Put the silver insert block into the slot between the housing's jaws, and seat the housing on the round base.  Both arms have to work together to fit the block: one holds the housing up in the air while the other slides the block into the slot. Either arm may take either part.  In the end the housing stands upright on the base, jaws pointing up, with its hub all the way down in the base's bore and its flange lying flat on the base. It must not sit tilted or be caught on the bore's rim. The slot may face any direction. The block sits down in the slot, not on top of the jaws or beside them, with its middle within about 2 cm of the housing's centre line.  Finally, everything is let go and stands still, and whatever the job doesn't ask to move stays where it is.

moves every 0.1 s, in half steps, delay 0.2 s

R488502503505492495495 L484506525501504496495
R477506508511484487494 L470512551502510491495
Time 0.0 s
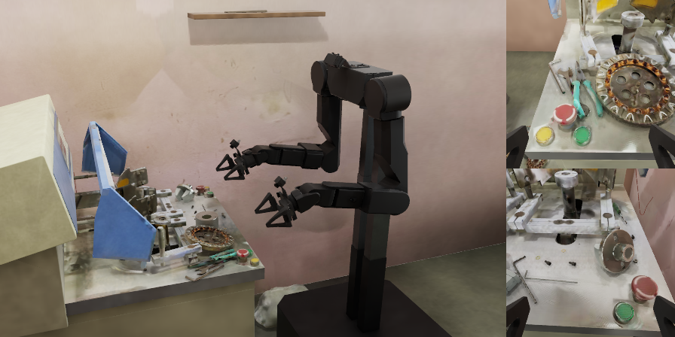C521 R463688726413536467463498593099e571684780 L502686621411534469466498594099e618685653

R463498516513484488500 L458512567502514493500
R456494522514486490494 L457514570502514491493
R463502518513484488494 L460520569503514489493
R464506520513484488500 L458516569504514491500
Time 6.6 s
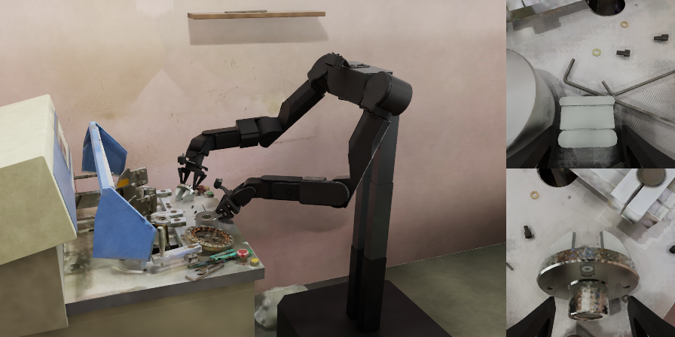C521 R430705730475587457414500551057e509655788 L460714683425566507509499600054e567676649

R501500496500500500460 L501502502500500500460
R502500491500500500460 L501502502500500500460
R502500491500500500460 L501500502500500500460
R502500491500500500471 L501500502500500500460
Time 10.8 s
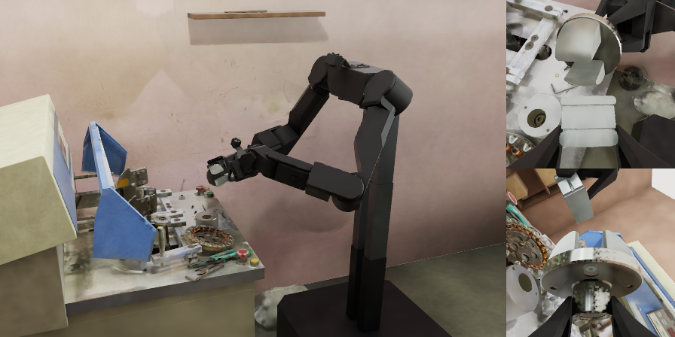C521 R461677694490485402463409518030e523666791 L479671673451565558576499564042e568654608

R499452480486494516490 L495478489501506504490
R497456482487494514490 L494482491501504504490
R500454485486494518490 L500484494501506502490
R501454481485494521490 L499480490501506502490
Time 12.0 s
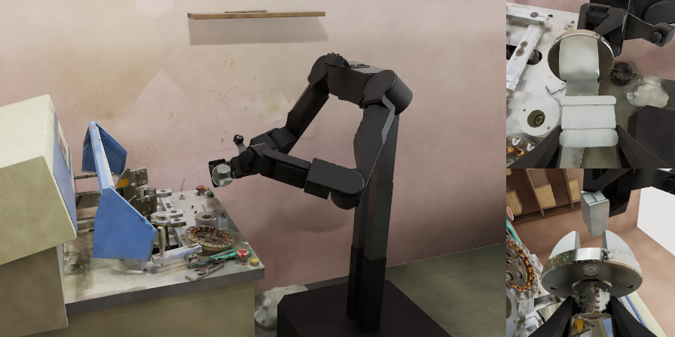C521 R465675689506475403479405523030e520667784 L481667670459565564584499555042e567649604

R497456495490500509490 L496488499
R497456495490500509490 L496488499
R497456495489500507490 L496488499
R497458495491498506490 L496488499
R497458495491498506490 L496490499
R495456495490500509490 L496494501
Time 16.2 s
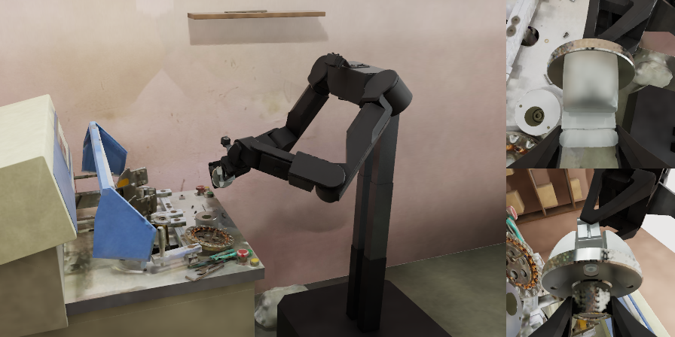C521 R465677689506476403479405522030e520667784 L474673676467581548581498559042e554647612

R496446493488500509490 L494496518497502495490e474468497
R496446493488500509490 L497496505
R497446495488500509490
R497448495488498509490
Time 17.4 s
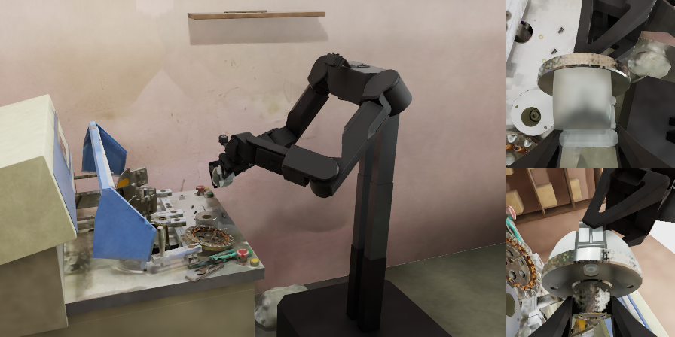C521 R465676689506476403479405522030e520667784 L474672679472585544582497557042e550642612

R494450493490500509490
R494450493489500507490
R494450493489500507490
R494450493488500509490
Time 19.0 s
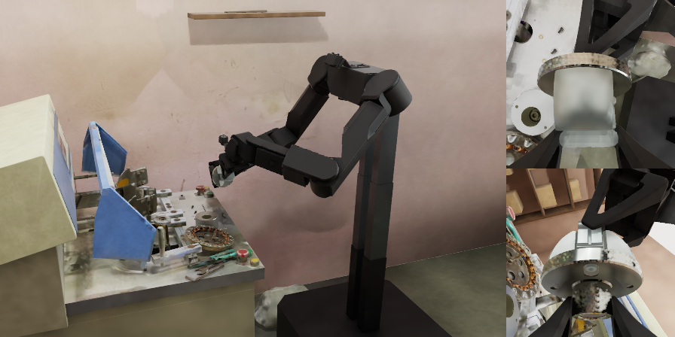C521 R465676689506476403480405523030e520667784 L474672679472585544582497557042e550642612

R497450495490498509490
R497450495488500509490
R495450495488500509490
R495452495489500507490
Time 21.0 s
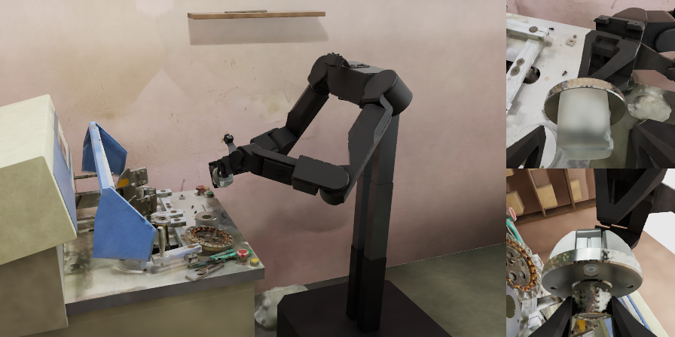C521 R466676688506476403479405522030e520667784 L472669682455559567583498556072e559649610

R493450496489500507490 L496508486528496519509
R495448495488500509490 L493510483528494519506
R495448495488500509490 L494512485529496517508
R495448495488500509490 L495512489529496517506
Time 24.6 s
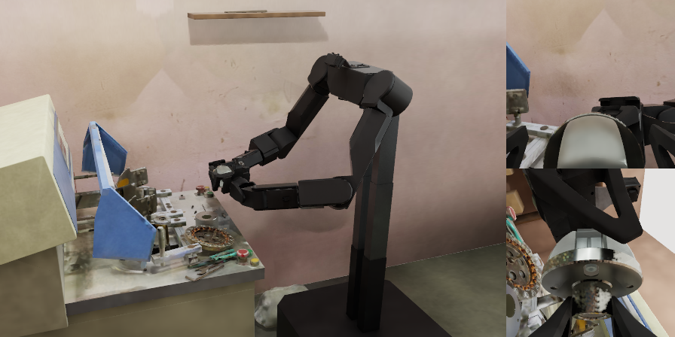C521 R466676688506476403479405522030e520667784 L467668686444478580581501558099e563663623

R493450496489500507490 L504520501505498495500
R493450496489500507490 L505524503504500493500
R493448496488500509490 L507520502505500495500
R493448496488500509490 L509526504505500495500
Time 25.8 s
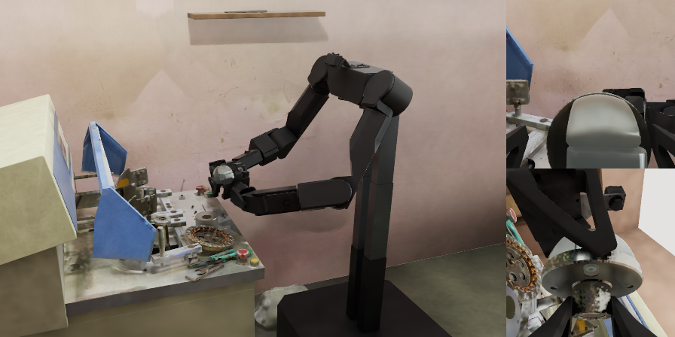C521 R466676689507476403479405522030e520667784 L466673685441477578580495559099e563664625

R495446495488500509490 L507508504
R495446495488500509490 L507508504
R495446495488500509490 L507508504
R495446495488500509490 L507506504
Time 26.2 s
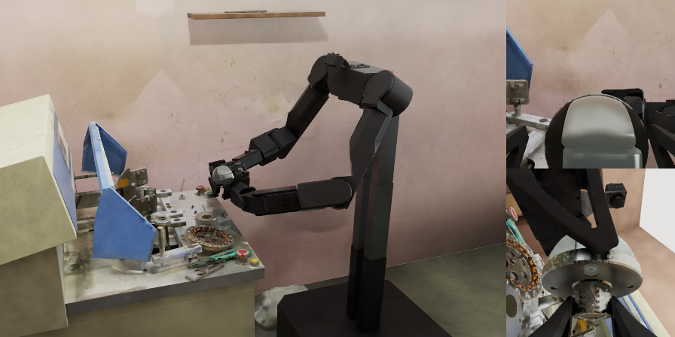C521 R465676688506477403479405522030e520667784 L466673685441477578580495559099e563664625

R495446495488500509490 L507508504
R495446495488500509490 L507506504
R495446497488500509490 L507506504
R495446495488500509490 L507506504
R495452497490500509490 L507506504
R493456498489500507490 L507506504
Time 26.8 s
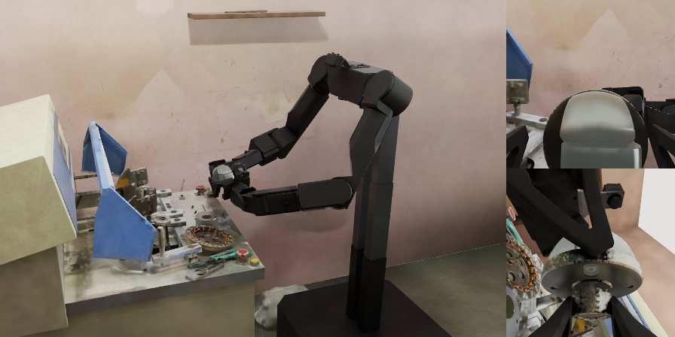C521 R466675688506476403479405522030e520667784 L467673685441477578580495559099e564665625

R493458498489500507490 L505504503
R491458498489500507490
R491460498491500506490
R489460499491502506490
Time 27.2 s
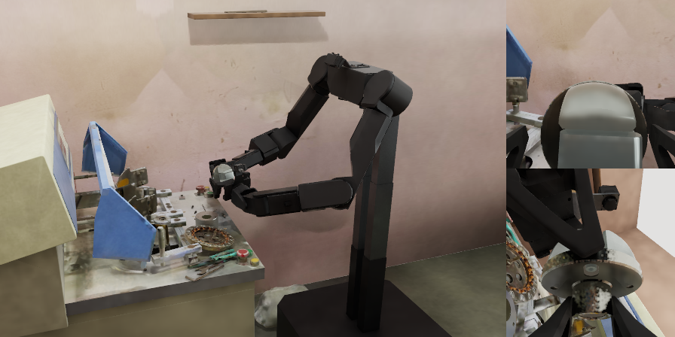C521 R466675688507475403480405523030e520667784 L467674686441477577580494559099e564665625

R489460497491502506490
R491460498491502506490 L500498500501500502460
R491460498491500506490 L500500500500500500460
R491460498491500506490 L499500498498500501460
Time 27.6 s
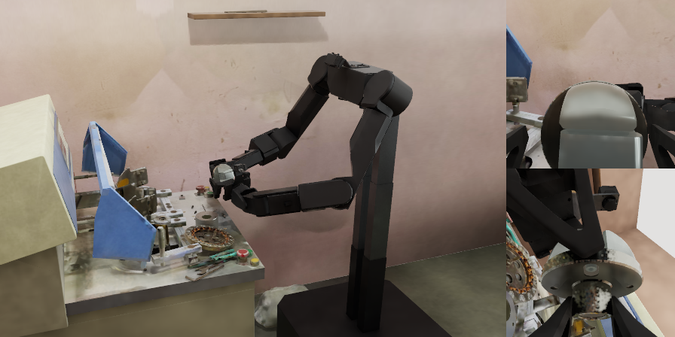C521 R466675688507475403480405523030e520667784 L467674686442476578581494559093e564665625

R493460498491500506490 L498502499498500501460
R493460498491500506490 L497502497498500501460
R493460498491500506490 L497500497500498500460
R493460498491500506490 L497502497
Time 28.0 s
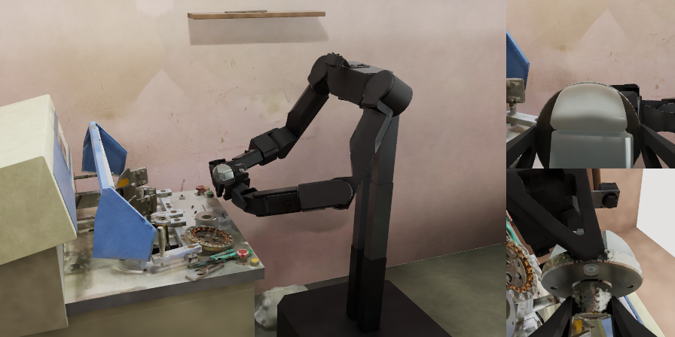C521 R466675688506475403480405523030e520667784 L468673686442476578581494558081e564665625

R493460498491500506490
R500480500491500506490 L491486505
R507500502491500506490 L484472509
R510516499495500503540 L482472509
R515532494499500498540 L483474505
R515538502503498495540 L486476502
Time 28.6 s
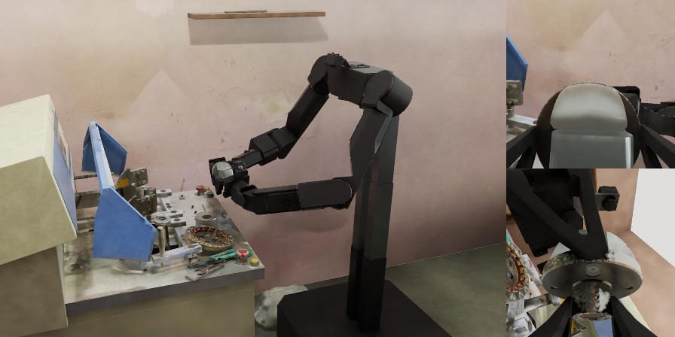C521 R465673690507471404484405527032e520667783 L467672688442477578581493558081e564665625

R511548518506498492525 L488466501504500507490
R510562539512498491510 L479470483490502501490
R505574559520500489500 L467478461478504494490
R504574555532502489500 L459480439471502493490
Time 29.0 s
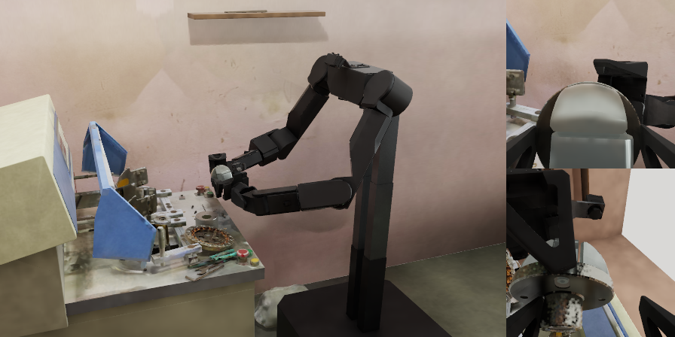C521 R465671691509467406487406532077e520667783 L466675688441483579581491559081e563665625

R497570551546506494500 L451484416469496492490
R499568544551506497500 L453492401468494490490
R506566531548502493500 L457486416471498491490
R513568517547500491500 L453470442474502495490
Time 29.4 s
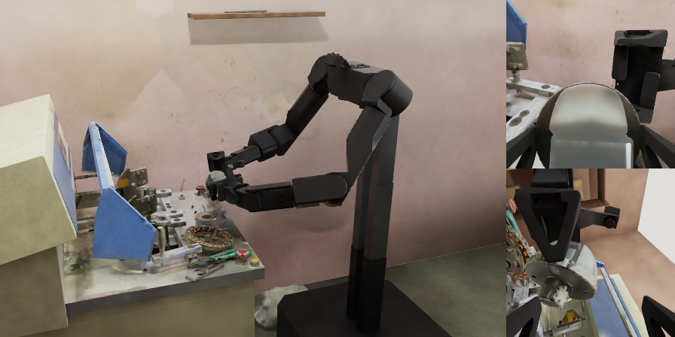C521 R463673696506482402487402518080e519664789 L462681680443508582582493557081e558658621

R505562517547502496500 L452456459477504498490
R504554524534502497500 L457446470486502504490
R505558528534504495500 L462454475488500503490
R505570526537504492500 L470466479485502500490
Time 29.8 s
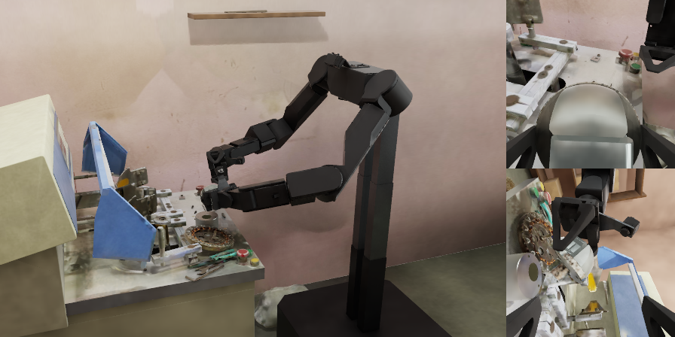C521 R463675695505504400487401495080e517658796 L458687668447532578581495558081e553650616

R503562528536502495500 L468468480485502500490
R498558530528504495500 L466452488493502506490
R502560531526504495500 L465448501496502507490
R502570531527506493500 L470452510494504508490
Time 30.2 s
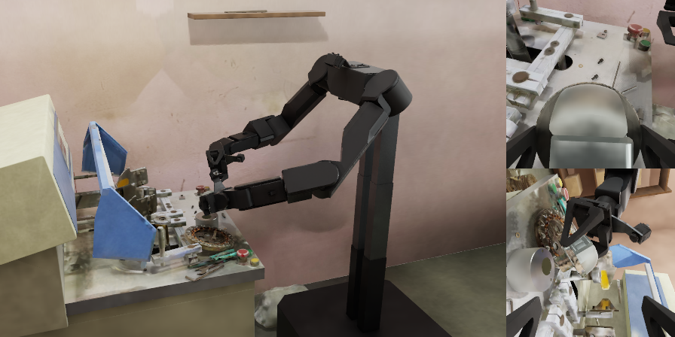C521 R463676695505517402487402482080e514655797 L458692663450546574581495558081e550646615

R502564531527504493500 L473456514494504508490
R499562533527506493500 L472458510494502508490
R499562533526506495500 L469456508496502507490
R499564535526504495500 L469454506494502508490
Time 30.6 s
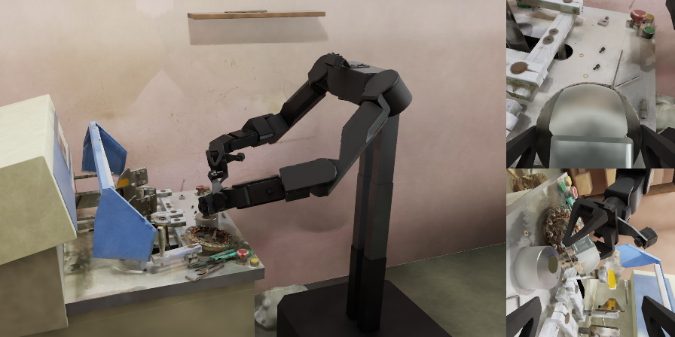C521 R463676694504525403486404475080e513653798 L458694663453552571582496557081e549645616

R501564533523504494500 L467450509496502509490
R499560533519506495500 L467444509501502512490
R499562535517506493500 L467440509503502512490
R500566537517506493500 L467440509503502512490
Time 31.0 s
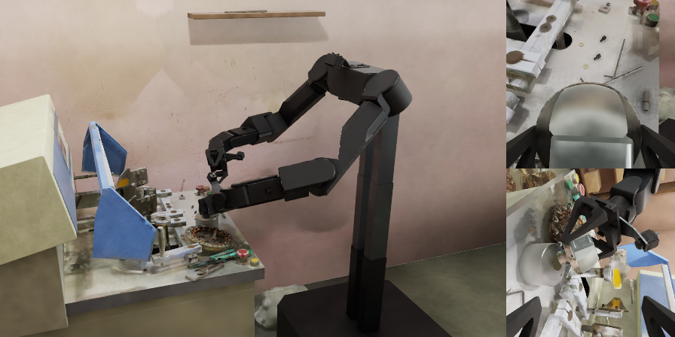C521 R462676694504530405487406470080e511652798 L458696662455557569582496557081e548645616

R500566537517506493500 L467440509504502514490
R500566537517506493500 L468440511504502514490
R500566537517506493500 L470440510504502514490
R500566537517506493500 L469440508503502512490
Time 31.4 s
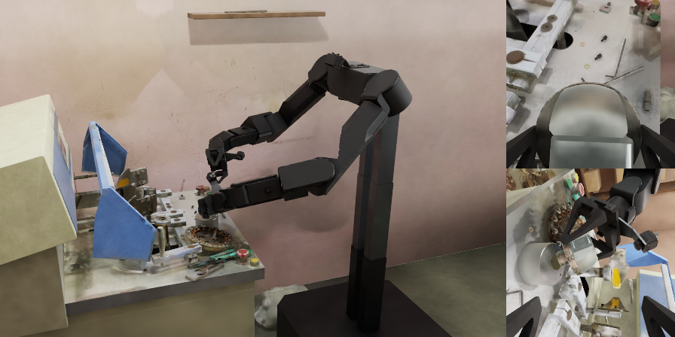C521 R462676694503530405487406470080e511651798 L457696662455557569582496557081e547644616

R502566537516504491500 L469440508503502512490
R500550529512504493500 L468438511504502514490
R501540518509504494500 L468438511504502514490
R504536515507502496500 L468438511504502514490
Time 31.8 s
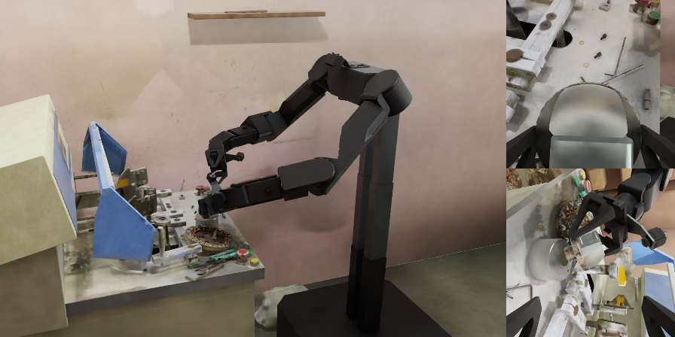C521 R462679696503533406487407466080e511651799 L458697662456558568582496557081e547644616

R504534515507502496500 L468438511504502514490
R504536515507502494500 L468438511504502514490
R504534515507502494500 L468438511504502514490
R502534516507504494500 L472446512506502513490
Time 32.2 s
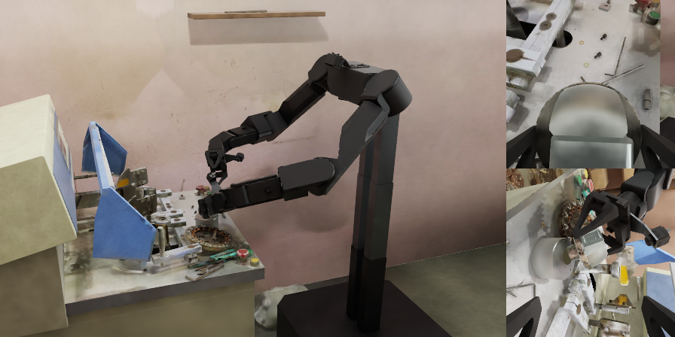C521 R462679696502534406487407466080e511651799 L457696662455558568582496557081e547644616

R504534515507504494500 L484464510505500509490
R504534515507502494500 L495488503
R504532515507502494500
R504532514507502494500
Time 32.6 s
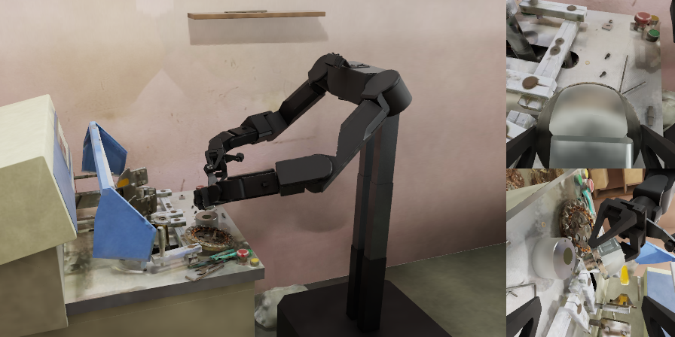C521 R462679696502534406487407466080e511651799 L453689664453554570583500556081e545642616

R504532514505502497500
R504532514505502497500
R504532515507502494500
R504534515507502494500
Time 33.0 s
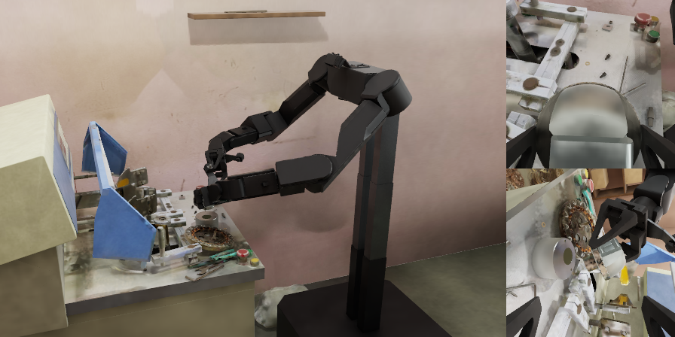C521 R462679696502534406487407466080e511651799 L453689664453554570583500556081e546642616

R504532514507502494500
R502534516507504494500
R502532514507504494500
R504532514507502494500
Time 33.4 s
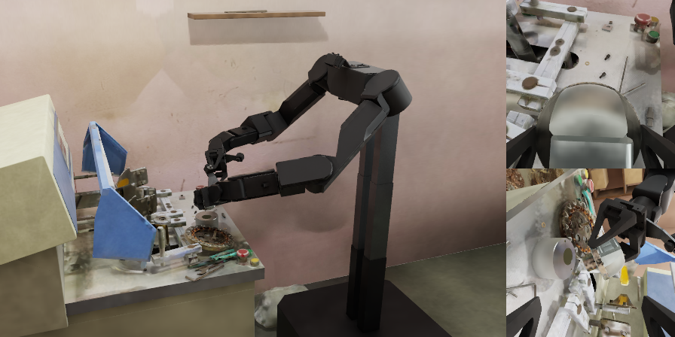C521 R462679696502534406487407466080e511651799 L454689664453554570583500556081e546642616

R504530514505502497500
R504530514505502497500
R504532514507502494500
R504532515507502494500
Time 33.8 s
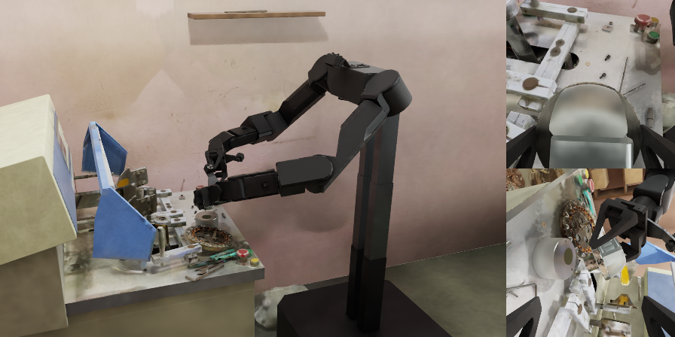C521 R462679696502534406487407466080e511651799 L453689664453554570583500556081e546642616

R504532514505502495500
R504532514505502497500
R502532516507502494500
R504534515507502494500
R502534514507504494500
R502532514507504494500
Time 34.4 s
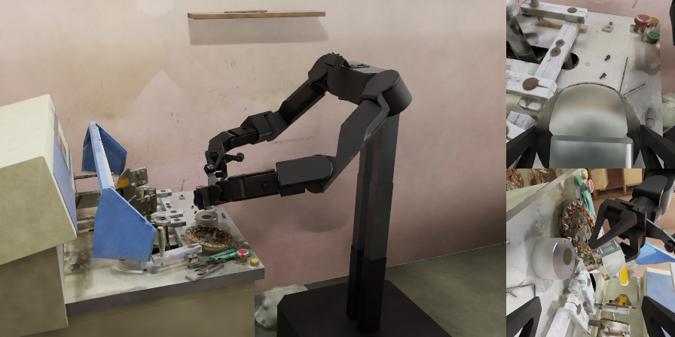C521 R462679696503534406487407466080e511651799 L453689664453554570583500556081e546642616

R504532514507502494500
R504532514507502496500
R504530514505502497500
R504530514505502495500
R504532515507502494500
R502532516507504494500
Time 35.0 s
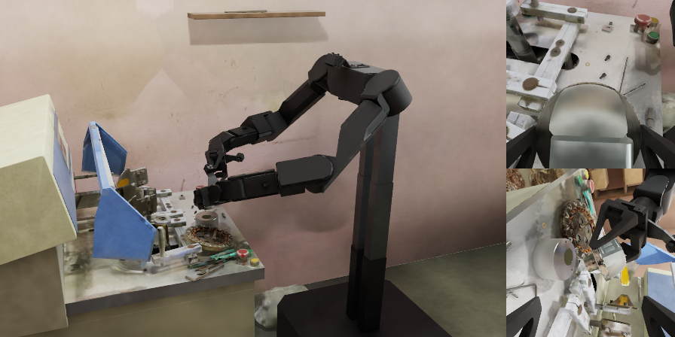C521 R462680696503534406487407466080e511651799 L453689664453554570583500556081e546642616

R502530514507504494500
R504530514505502497500
R504530514505502497500
R504532515507502494500
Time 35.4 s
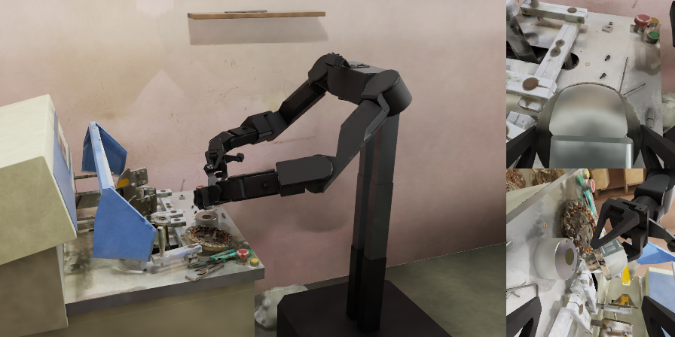C521 R462680696502535406487407465080e511651799 L453689664453554570583500556081e546642616

R504532515507502494500
R504530514505502495500
R502530514505502495500
R502532516507502494500 L502506499499500498490
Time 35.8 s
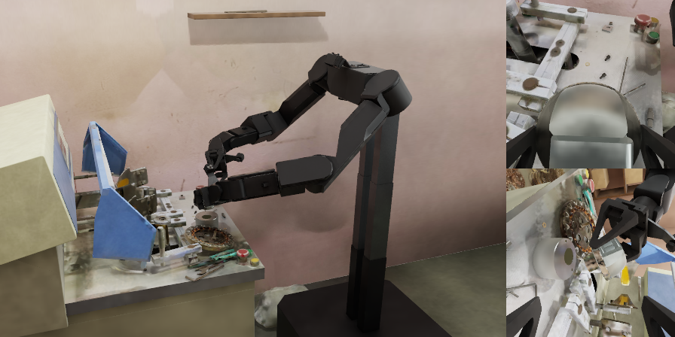C521 R462680696502534406487407466080e511651799 L453689664453554570583500556081e546642616

R502532516507504496500 L504512499
R502530514505504497500 L505516497497500497490
R504530514505502495500 L507522494495500495490
R504532515507502494500 L509526494495500495490
R504530515507502494500 L509524495497500495490
R504530514505502495500 L509528495497498495490
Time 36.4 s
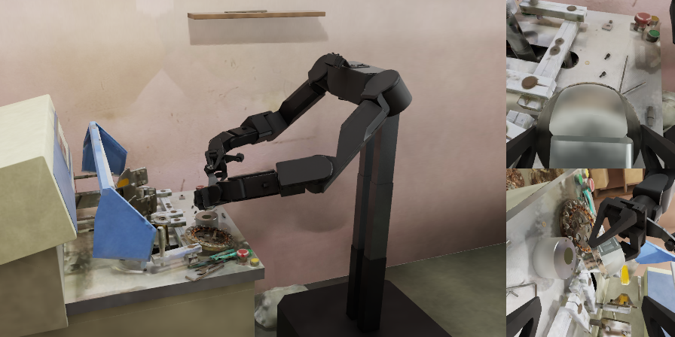C521 R462680696502534406487407466080e511651799 L454690664453554570583500556081e546643617

R504530514505502497500 L511530493495498495490
R504530514507502494500 L511530495495500495490
R504532514507502494500 L510526499495502495490
R504530514505502497500 L508524498497502495490
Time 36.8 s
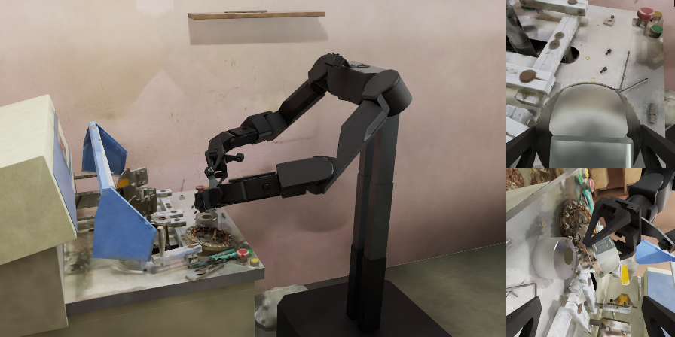C521 R462680696502534406487407466080e511651799 L454692663452555568582500557081e546643617

R504530514505502497500 L507524494497500495490
R504530515507502494500 L506528492495500495490
R504532515507502494500 L505526497
R504530514505502495500 L506526498497500495490
